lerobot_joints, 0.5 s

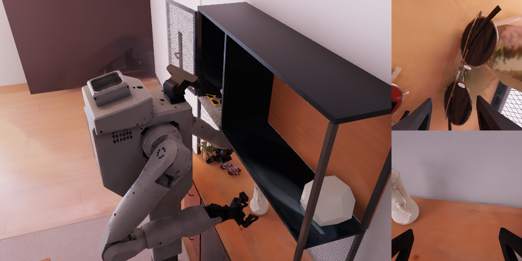R joints 44 -3 -3 133 -4 -20 1, 366 -238 303, 93 2 -36, 2 -100 0, 89. L joints 47 38 -85 -53 -66 -44 64, 572 447 41, -8 54 -84, -13 83 55, 48. Torso joints -65. Base. Head 17 57. Camera -327 -1143 1521, 34 75 -56, 91 -41 0
{"right_j1.pos": 43.8, "right_j2.pos": -3.4, "right_j3.pos": -2.6, "right_j4.pos": 132.6, "right_j5.pos": -4.0, "right_j6.pos": -20.2, "right_j7.pos": 0.6, "right_grip.pos": 99, "left_j1.pos": 46.9, "left_j2.pos": 38.3, "left_j3.pos": -84.8, "left_j4.pos": -52.9, "left_j5.pos": -66.0, "left_j6.pos": -44.3, "left_j7.pos": 63.6, "left_grip.pos": 53, "t1.pos": -65.0, "forward.pos": 0.0, "left.pos": 0.0, "turn_left.pos": 0.0, "pan.pos": 17.4, "tilt.pos": 57.5}

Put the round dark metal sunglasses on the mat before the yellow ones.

{"right_j1.pos": 43.8, "right_j2.pos": -3.4, "right_j3.pos": -2.6, "right_j4.pos": 132.6, "right_j5.pos": -4.0, "right_j6.pos": -20.2, "right_j7.pos": 0.6, "right_grip.pos": 99, "left_j1.pos": 47.9, "left_j2.pos": 36.9, "left_j3.pos": -87.2, "left_j4.pos": -48.9, "left_j5.pos": -67.3, "left_j6.pos": -43.3, "left_j7.pos": 59.5, "left_grip.pos": 51, "t1.pos": -65.0, "forward.pos": 0.0, "left.pos": 0.0, "turn_left.pos": 0.0, "pan.pos": 17.4, "tilt.pos": 57.5}
